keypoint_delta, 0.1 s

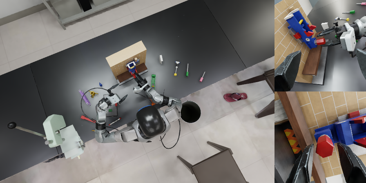R -22 1072 355, -66 -7 74, 26 -95 15, 35. L -104 992 230, 71 21 67, 56 41 -72, 81. Camera 1189, -1 98 22, 100 1 0

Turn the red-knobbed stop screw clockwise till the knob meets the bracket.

R499490494514527508480513489 L500500500503501497498498503
